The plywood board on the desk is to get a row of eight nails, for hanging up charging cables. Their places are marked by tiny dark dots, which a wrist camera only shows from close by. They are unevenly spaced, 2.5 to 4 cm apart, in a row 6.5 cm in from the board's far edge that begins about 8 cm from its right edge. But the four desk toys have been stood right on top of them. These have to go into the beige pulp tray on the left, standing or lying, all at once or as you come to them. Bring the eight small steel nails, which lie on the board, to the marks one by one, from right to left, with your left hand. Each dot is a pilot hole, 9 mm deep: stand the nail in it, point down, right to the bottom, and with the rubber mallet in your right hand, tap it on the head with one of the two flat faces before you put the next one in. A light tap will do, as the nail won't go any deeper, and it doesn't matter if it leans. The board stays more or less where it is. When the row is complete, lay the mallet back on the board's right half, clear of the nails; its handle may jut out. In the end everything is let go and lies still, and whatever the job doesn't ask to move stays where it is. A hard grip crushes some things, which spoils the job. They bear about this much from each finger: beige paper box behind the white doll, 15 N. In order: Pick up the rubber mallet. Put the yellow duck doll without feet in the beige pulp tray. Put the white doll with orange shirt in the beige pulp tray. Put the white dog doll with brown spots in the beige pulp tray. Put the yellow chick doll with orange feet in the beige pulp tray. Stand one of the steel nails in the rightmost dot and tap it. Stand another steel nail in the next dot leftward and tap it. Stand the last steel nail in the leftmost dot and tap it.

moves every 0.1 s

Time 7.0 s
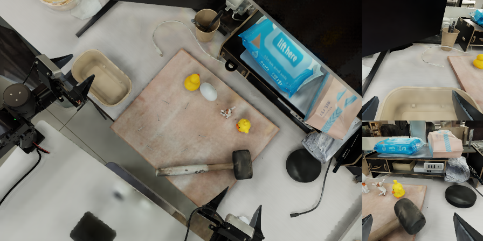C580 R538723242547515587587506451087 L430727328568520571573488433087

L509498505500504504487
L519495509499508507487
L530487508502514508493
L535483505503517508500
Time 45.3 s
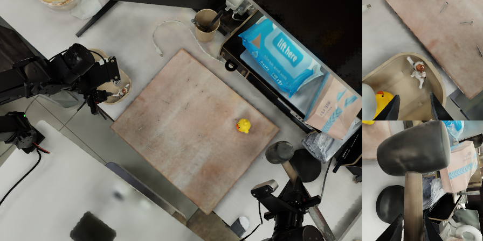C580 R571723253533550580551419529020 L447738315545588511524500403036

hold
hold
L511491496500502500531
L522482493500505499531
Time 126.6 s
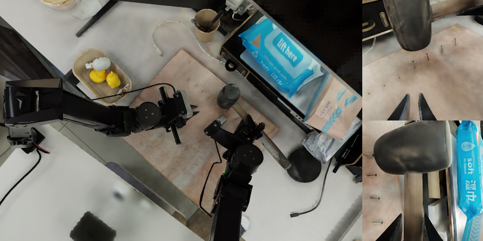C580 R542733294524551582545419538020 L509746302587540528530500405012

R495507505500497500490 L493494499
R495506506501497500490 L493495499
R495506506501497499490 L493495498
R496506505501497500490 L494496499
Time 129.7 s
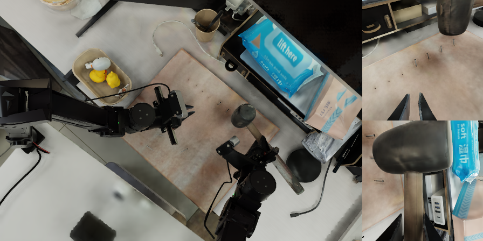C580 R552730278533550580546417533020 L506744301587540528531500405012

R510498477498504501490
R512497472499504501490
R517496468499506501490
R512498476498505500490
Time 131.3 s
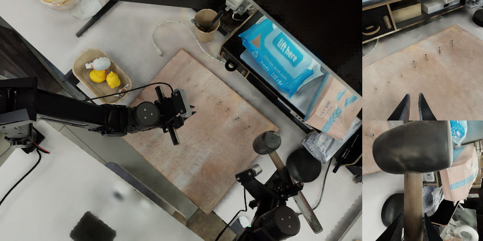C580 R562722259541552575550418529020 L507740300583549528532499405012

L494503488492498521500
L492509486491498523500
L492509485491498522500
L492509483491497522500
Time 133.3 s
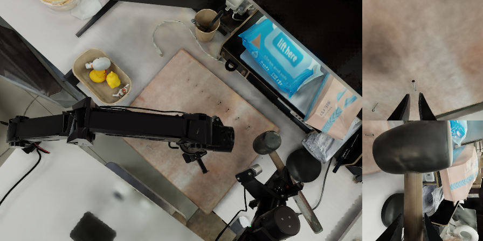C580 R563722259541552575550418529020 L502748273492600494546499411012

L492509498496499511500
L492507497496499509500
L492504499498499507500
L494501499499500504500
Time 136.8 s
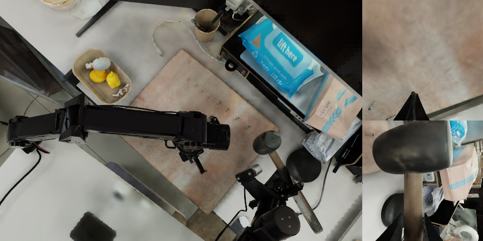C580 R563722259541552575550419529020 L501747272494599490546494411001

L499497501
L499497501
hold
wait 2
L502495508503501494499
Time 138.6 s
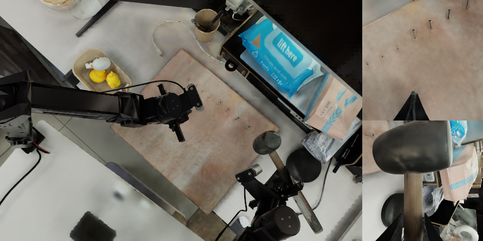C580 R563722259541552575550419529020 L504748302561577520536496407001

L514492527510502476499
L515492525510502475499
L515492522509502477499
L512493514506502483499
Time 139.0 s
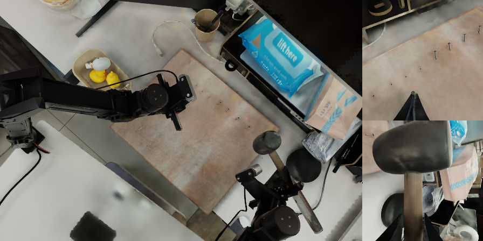C580 R563722259541552575550419529020 L506747311577558527534499406001

L511496509505503486499
L511500507505503487499
L509503506504502488499
L508499504503502490499
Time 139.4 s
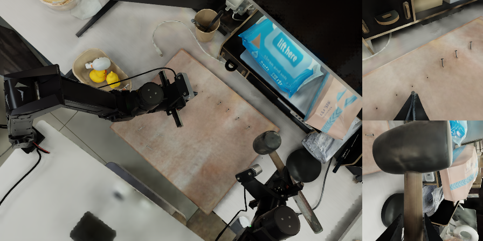C580 R563722259541552575550419529020 L508749314584546529533500406001

L509497500502502493499
L509498497501501495499
L508501494500501497499
L508500494
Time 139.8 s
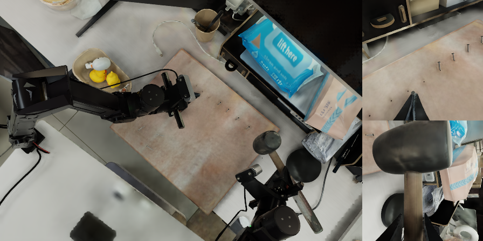C580 R563722259541552575550419529020 L510750314586542529532500405001

L506499497
L504498499
L504498500
L503497500
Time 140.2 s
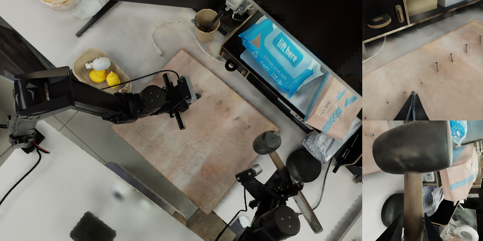C580 R563722259541552575550419529020 L511750313586542528531500405001

L503497500
L502498500
hold
hold
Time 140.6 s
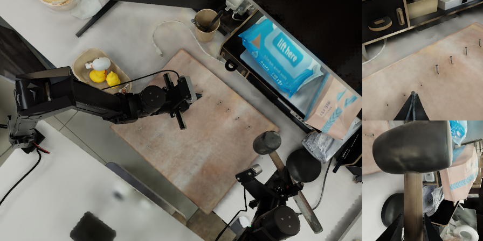C580 R563722259541552575550419529020 L512750313587541529531500405001

hold
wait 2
L506500500
L511499500
L511501500
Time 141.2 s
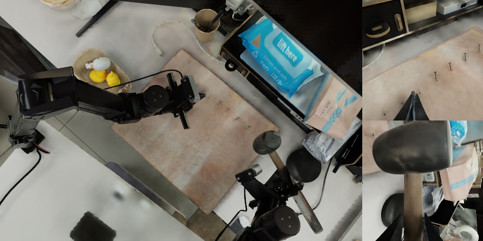C580 R563722259541552575550419529020 L515749313588539528531499405001

L508503500
L507503500
L504502500
L503502501
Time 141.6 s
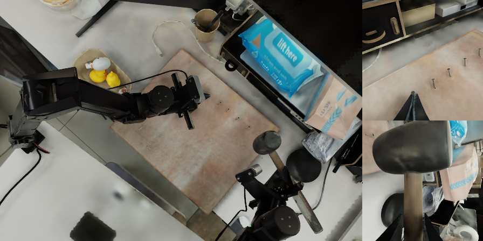C580 R563722259541552575550419529020 L518749313588539528531499405001

L504503501
L503504501
L500506500
L499505500
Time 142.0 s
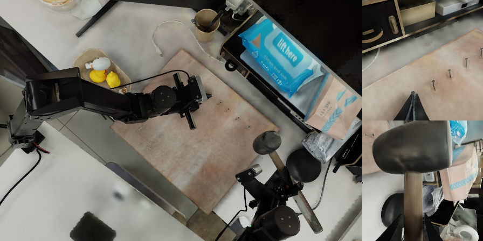C580 R563722259541552575550419529020 L519750313587540528531499405001

L499502500
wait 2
L499500501
L498501501
L498504501
L498506500
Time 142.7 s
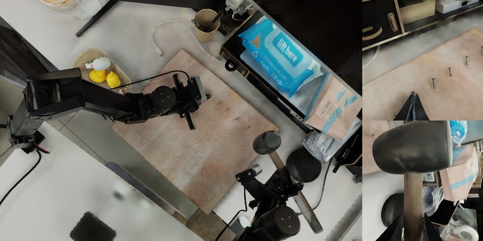C580 R563722259541552575550419529020 L519751313587540528531499405001

L499508501
L499508501
L499504500
L499502501
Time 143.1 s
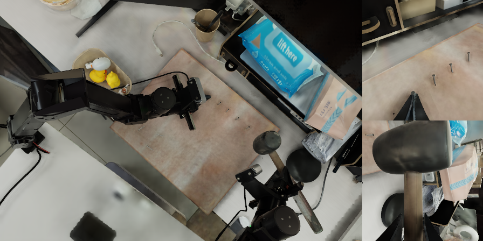C580 R563722259541552575550419529020 L518753313587540528531499405001

hold
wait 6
L499503500
L499504500
L500503500500500500514
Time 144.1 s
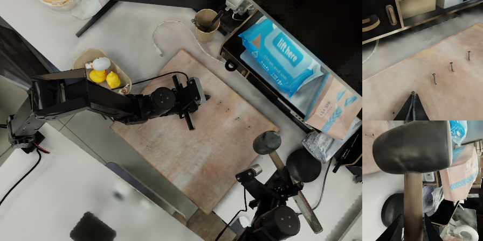C580 R563722259541552575550419529020 L518754313587540528531499405002

L500501500500500500512
L500501500500500500508
hold
L494497498496495501500
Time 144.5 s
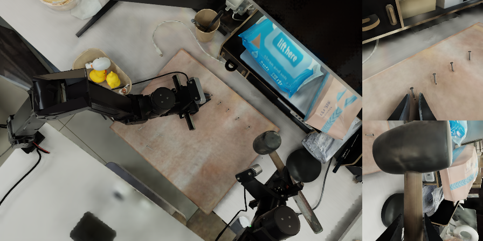C580 R563722259541552575550419529020 L518754313587540529532499405012

L489494496492491502500
L487494494488487503500
L489493494486485502500
L488495494485484502500
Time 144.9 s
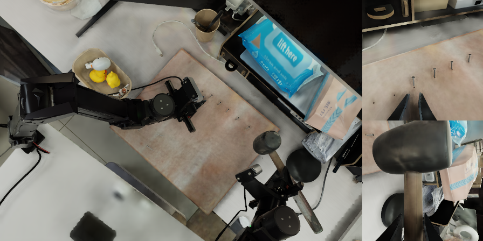C580 R563722259541552575550419529020 L514752311581547536546487412012

L486496494485483503500
L486496492485483503500
L486496491485483502500
L485496490485483502500
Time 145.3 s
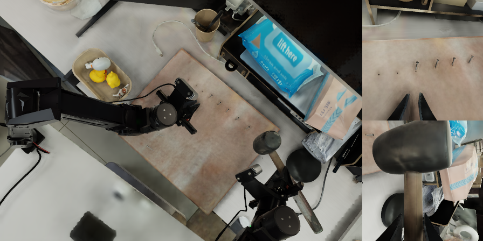C580 R563722259541552575550419529020 L510751307572556541561475425012

L485497490485483502500
L485497490485483502500
L484497490485483503500
L484497490486483503500
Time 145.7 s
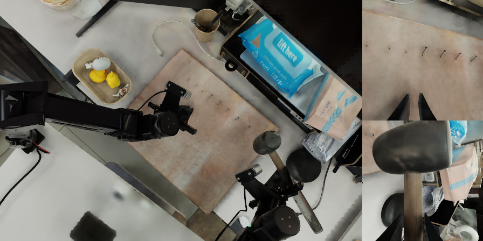C580 R563722259541552575550419529020 L504750302561567543577463448012

L484497489486483503500
L484498489486483503500
L483497489486483503500
L483497489486482503500
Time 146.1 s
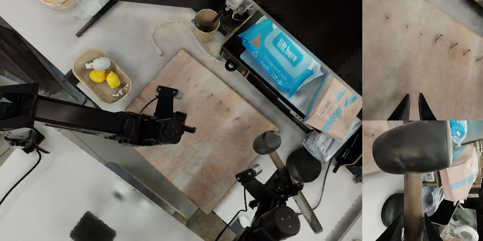C580 R563722259541552575550419529020 L499749298550576541586458472012

L483497488486483503500
L483498488486483503500
L483498487485484503500
L483497486485484503500
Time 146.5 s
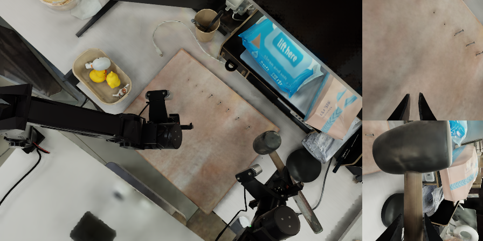C580 R563722259541552575550419529020 L494749293540584536591458498012

L484497486485484504500
L484497486485484504500
L483497486486484504500
L482497486486484504500
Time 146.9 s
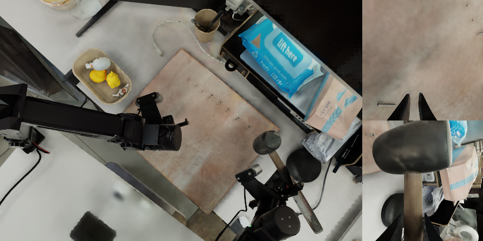C580 R563722259541552575550419529020 L490748289531591528590462521012

L482496485485484503500
R493501513501498500490 L484497487486485503500
R485503526501495500490 L486497489488486503500
R483502529501494500490 L488497491490489503500
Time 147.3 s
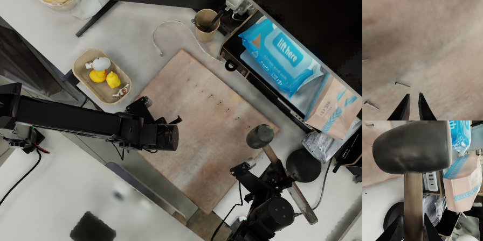C580 R559723263538553576550419532020 L485748284525595518585470543012

R485501528501496499490 L488497492491490503500
R485503530501496498490 L488496491491490502500
R484505532502495499490 L488497491491489503500
R490502521502497499490 L490498494493493503500
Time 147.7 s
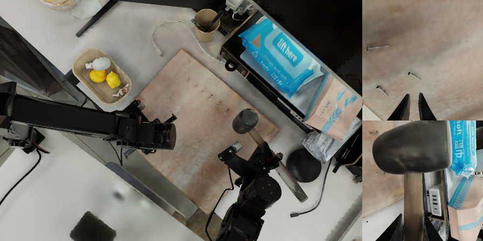C580 R551726276531553579547419536020 L482747281522597509578477558012

R491501522502497499490 L489499494493493503500
R488502528502497499490 L489499492492492502500
R482504533502495499490 L487499491491490503500
R488502521502496499490 L490499494494493503500
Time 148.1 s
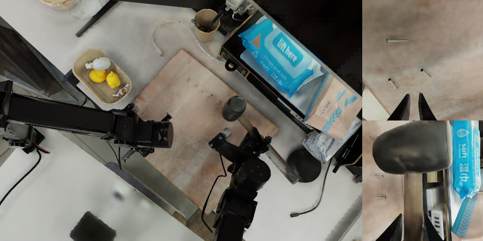C580 R545729285526553581544419539020 L480747278520598502572484567012

R491501521502497499490 L490500494493493503500
R489502526501497499490 L489501493492492503500
R485503528501496499490 L490501493492491503500
R487503522502496500490 L492500494493493502500
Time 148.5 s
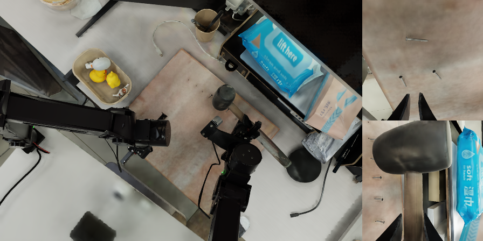C580 R539731294521553582542419542020 L477748276518598495565491575012

R493504517502498499490 L493502495494494502500
R495504514502498499490 L494503496495495502500
R496503512 L495504497496496502500
R496501510502498500490 L495503497496497502500
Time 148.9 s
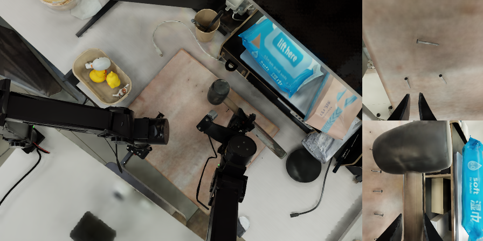C580 R537734299519553583540419543020 L477749275518598492561495579012

R497500508 L495503498497497502500
R497500507 L495503497497498502500
R496501507501499499490 L495503497497498502500
R497501507 L495503498497498502500
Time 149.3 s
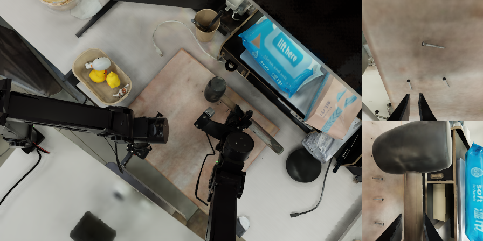C580 R535736301517553583540419543020 L476750275518598489559498581012

R498501507501499499490 L495503498498498502500
R500499504 L496501498
R501497502 L496500498
R501496502 L496500498
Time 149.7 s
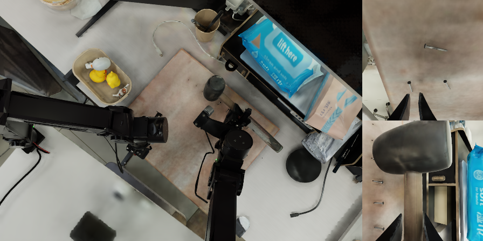C580 R535737302517553583540419544020 L476750275518598489557498582012

R500496502 L496500498
R500497501 L496500498
R500498501 L497500499
hold
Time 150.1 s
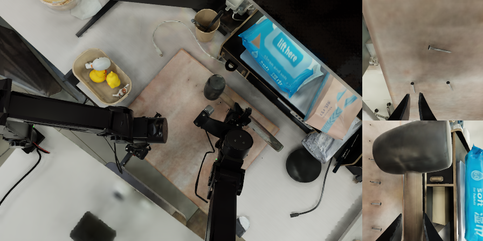C580 R535736303517552584539419543020 L475750274517598488557500582012

hold
hold
hold
R499515498500501499490 L501504499
R498530497501501498490 L502509497499501500500
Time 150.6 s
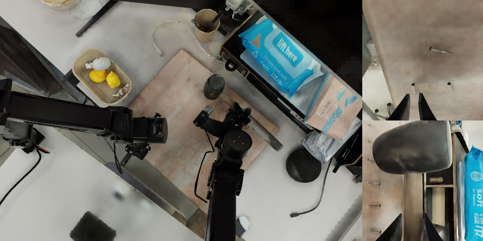C580 R535738303517551584538418542020 L475751274517598488557500582012

R499525497 L502513498
R501509498 L502514499
R502491498 L502509500
R504477499 L503504500
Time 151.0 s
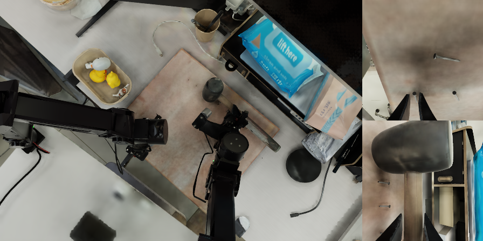C580 R535741303518550585538417541020 L475754274516598487558501582012

R511472489498504500490 L502504500500500499488
R517473480500507500490 L502504501500500499488
R518485477498508501490 L500504500
R515486478497508501490 L499504500
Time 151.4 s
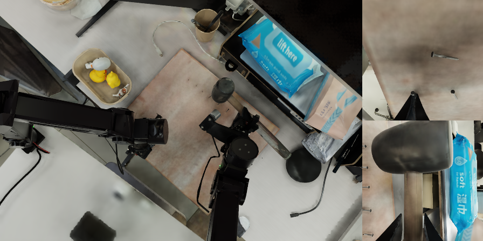C580 R540729297524549584540416538020 L476754274518598487557500582001

R512482481497508502490 L500504500
R510480484499507501490 L500504500
R508487490499505501490 L500504500
R505496495499504501490 L500503500
